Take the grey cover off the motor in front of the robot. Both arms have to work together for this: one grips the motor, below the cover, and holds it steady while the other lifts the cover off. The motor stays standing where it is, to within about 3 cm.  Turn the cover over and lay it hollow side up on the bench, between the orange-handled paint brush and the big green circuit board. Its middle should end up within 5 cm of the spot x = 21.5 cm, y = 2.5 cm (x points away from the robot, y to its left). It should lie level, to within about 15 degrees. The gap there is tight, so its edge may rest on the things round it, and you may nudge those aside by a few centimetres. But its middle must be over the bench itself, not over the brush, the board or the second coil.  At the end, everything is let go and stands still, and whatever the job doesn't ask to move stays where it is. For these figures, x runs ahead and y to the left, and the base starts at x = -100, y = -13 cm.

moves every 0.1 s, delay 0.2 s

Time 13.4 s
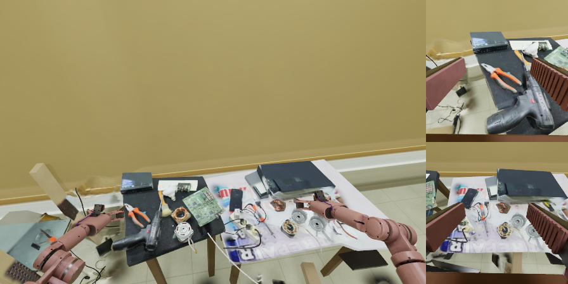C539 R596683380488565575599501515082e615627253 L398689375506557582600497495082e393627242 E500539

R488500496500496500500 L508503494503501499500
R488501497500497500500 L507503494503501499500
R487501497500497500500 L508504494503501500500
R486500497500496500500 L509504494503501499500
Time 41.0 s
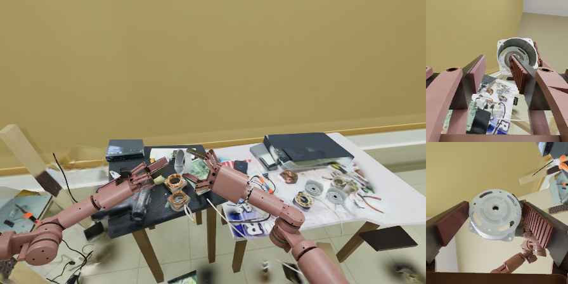C539 R477605359412485545470591473072e573619261 L467609360584479550544474414035e345603283 E500539

L506498503
L505498503
L505499504
L505499503
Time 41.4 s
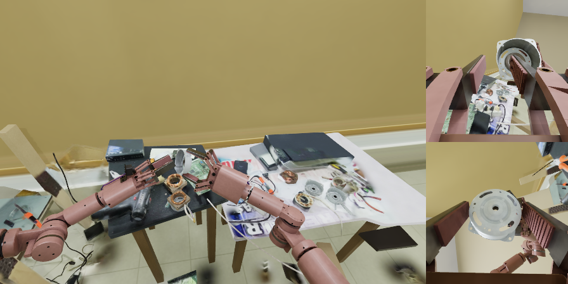C539 R477605359412485545470591472072e573619261 L470608361584479550544473414035e348605284 E500539

L504499502
L504499503
L504499503
L503499502
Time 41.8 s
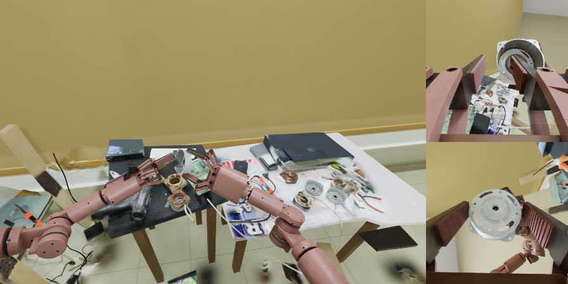C539 R477605359412485545470591472072e573619261 L472607363584479550544473414035e349606285 E500539

L503499501
L503500501
L502500502
L502500502
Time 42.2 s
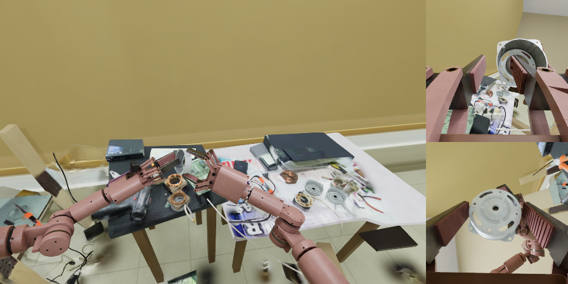C539 R477605359412485545470591472072e573619261 L473607363584479550544474414035e351606286 E500539

L502499501
L502499501
L502500501
L502500501
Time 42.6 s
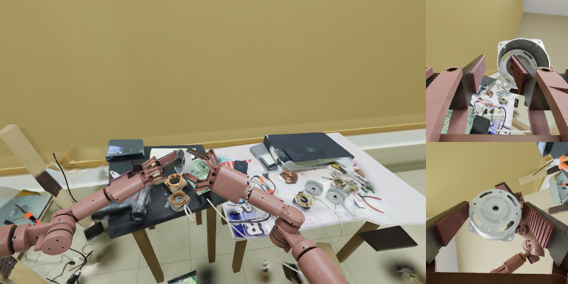C539 R477605359412485545470591472072e573619261 L474607364584479550544474414035e351607286 E500539

L502500501
L502500501
L502500502
L502499502
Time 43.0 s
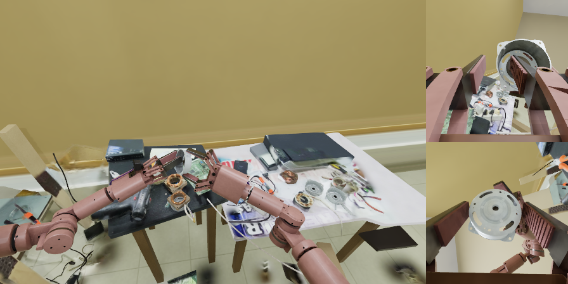C539 R477605359412485545470591472072e573619261 L475606365584479550544474414035e352607287 E500539

L502499501
hold
hold
hold
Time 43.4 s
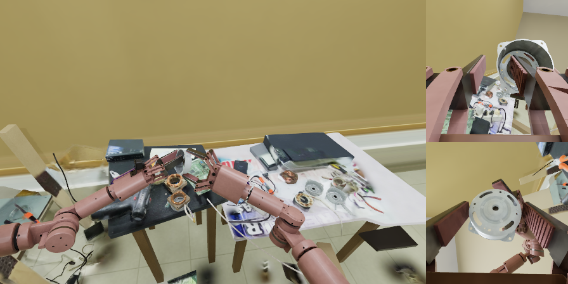C539 R477605359412485545470591472072e573619261 L476606365584479550544474414035e353607287 E500539

hold
L500500500500500499466
L500501500500500499466
L500501500500500500479
L500500500500500500490
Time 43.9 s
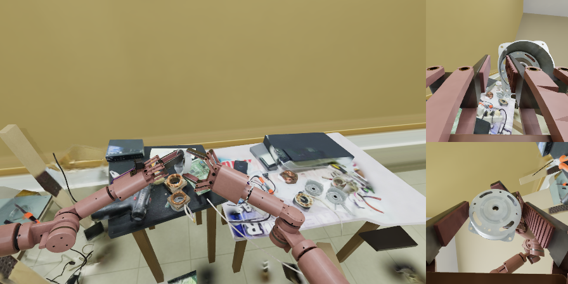C539 R478606359412485545470591472072e573619261 L476606365584479550544474414017e353607287 E500539

L500500500500500499490
L500500500500500499490
hold
hold
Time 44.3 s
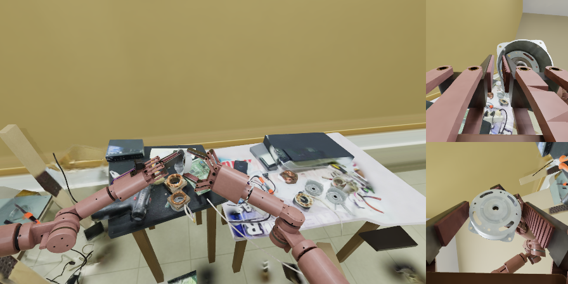C539 R478606360412485545470591472072e573619261 L476606365584478550544475414011e353607287 E500539

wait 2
R500501500500500500514
R500501499500500500510
R500500500500500500509
hold
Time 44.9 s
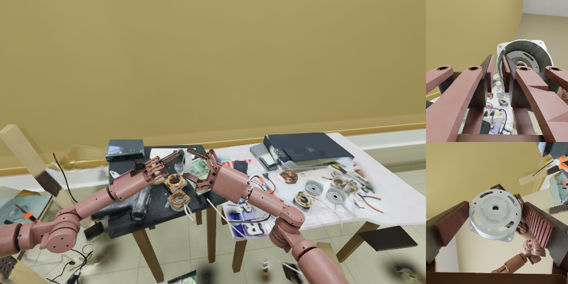C539 R478606360412485545470591472075e573619261 L476606365584478550544474414011e353607287 E500539

hold
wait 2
R506501497
R511502495
R512503494
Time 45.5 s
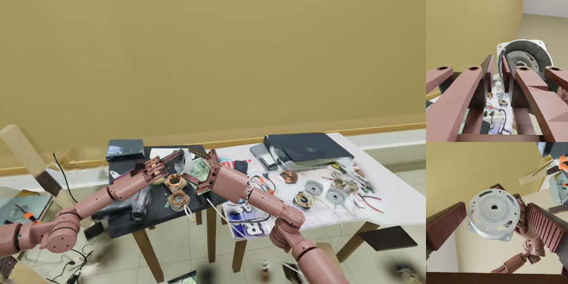C539 R478606359412485545470591472080e573619261 L476606365584478550544474414011e353607287 E500539

R512503494
R512502494
R512502494
R511503495
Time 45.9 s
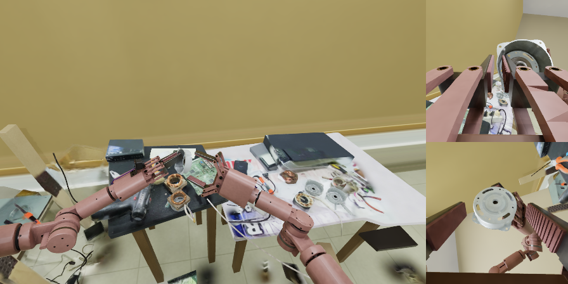C539 R482606357412485545470591472080e576621258 L476606365584478550544474414011e353607287 E500539

R511501495 L499501500499499501490
R511499495 L499502501
R512498495 L499502502499499500490
R513498495 L499503503498498501490
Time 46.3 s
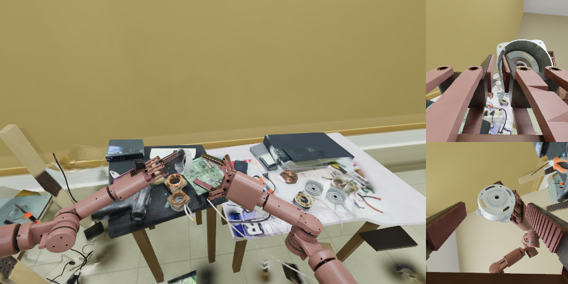C539 R488606354412485545470591472080e580622255 L476606366584479550545474415011e353608286 E500539

R512499494 L499503502498498502490
R512498494 L498502502
R510498496 L499502501499499501491
R508495497 L499503502497498502491
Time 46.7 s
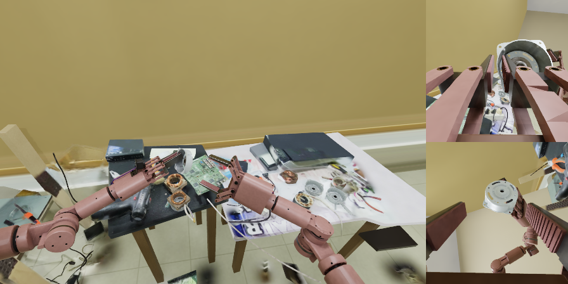C539 R493605351412485545470591472080e584624252 L476607366583481552547473416011e354610284 E500539

R508491497 L497504505496497502491
R508490497 L496504505496496502491
R508490497 L496504505496496502491
R508490497 L496504505496496502491
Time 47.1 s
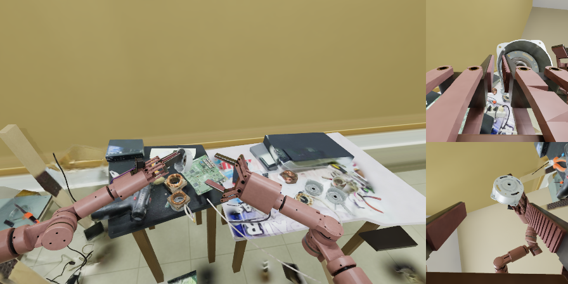C539 R497602350412485545470591472080e587624251 L475608368582486556550471419011e357613279 E500539

R508491497 L496504505497496503491
R506492498 L497504503497497502491
R505494499 L495505506496495502491
R504494499 L494508509494494504491
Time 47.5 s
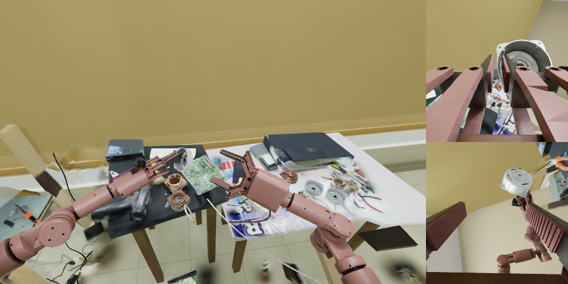C539 R500597348412485545470591472080e589625250 L474610370579492561556468423011e367621269 E500539

R504493499 L493509510493493505491
R503495499 L494506507495494503491
R501498499 L494506507495494503491
L494509509493494504491
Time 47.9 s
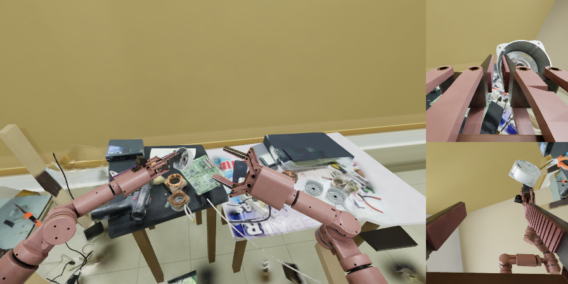C539 R502594348412485545470591472080e591625251 L472613374574502568564467431011e384626259 E500539

L493508509493493504491
L494506507495494504491
L494507507495495503491
L493510508494494504491
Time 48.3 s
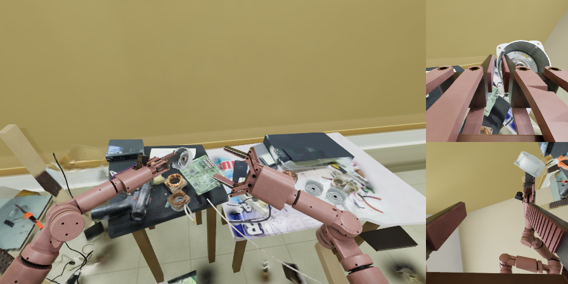C539 R502594348412485545470591472080e591625251 L470617377567513573572465440011e399627256 E500539

L493509508493493505491
L494508507494494504491
L494507507495495503491e507499507
L493510508493494504491e504499510
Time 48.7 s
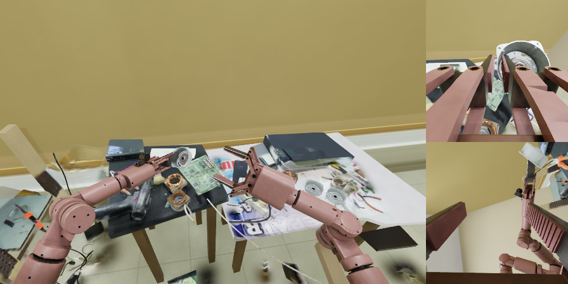C539 R502594348412485545470591472080e591625251 L468621381558524578580465450010e410625257 E500539

L494511508493494505491
L495509506495495504492
L494509506495495504492e503499510
L493511507493494504492e498500515
